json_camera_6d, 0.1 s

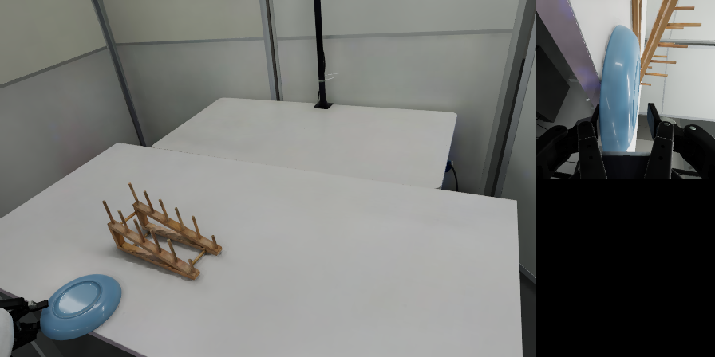R -544 332 947, 89 -21 41, 0 -89 -46, 54. Camera 736, -13 -83 -54
{"arm": {"position": [-0.544, 0.332, 0.947], "rotation": [-0.462, -0.410, 0.786, 0.004, -0.887, -0.461], "gripper": 0.054}}

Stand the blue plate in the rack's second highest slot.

{"arm": {"position": [-0.545, 0.291, 0.924], "rotation": [-0.479, -0.419, 0.772, 0.020, -0.884, -0.467], "gripper": 0.041}}
